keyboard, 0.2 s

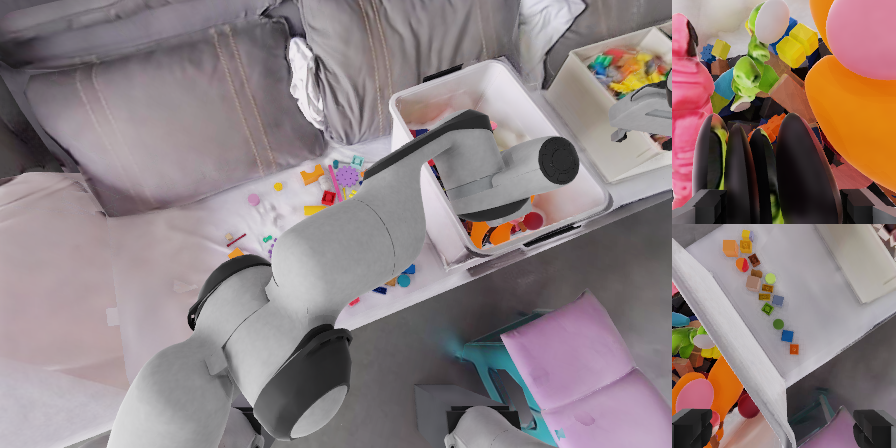R 579 483 349, 1 100 4, 98 0 -21, 78. L 315 637 340, 0 93 36, 36 34 -87, 61. Camera 849, 0 94 35, 100 0 0

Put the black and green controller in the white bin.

L> f6 x40
